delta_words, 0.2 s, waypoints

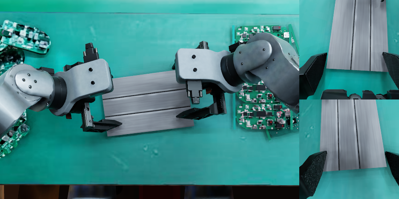R 59 673 54, -66 72 -21, -6 24 97, 82. L -53 672 40, 69 73 -4, 20 -24 -95, 81. Camera 694, 1 100 6, 100 -1 0

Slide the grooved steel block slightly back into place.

R down 1 near 28 tipnear 1 cw 4 L right 4 down 3 near 18 tipnear 1 cw 6 open 1
